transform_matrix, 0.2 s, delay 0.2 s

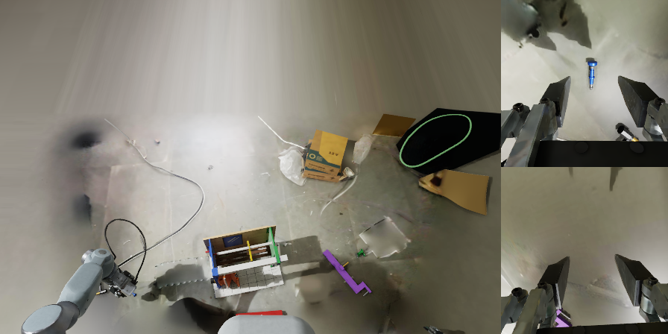R 151 -622 82, 37 -3 -93, -89 28 -36, 49. L 310 538 75, -10 -6 -99, -86 51 6, 49. Camera 41 14 1564, 50 2 -87, 1 -100 -2
right matrix: -0.274 -0.888 0.369 0.151 -0.958 0.284 -0.030 -0.622 -0.078 -0.362 -0.929 0.082; gripper: 0.049
left matrix: -0.500 -0.860 -0.103 0.310 -0.860 0.507 -0.056 0.538 0.100 0.060 -0.993 0.075; gripper: 0.049

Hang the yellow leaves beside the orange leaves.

right matrix: -0.262 -0.908 0.326 0.136 -0.965 0.234 -0.122 -0.676 0.034 -0.346 -0.937 0.081; gripper: 0.050
left matrix: -0.501 -0.859 -0.103 0.311 -0.860 0.507 -0.055 0.537 0.100 0.061 -0.993 0.075; gripper: 0.050
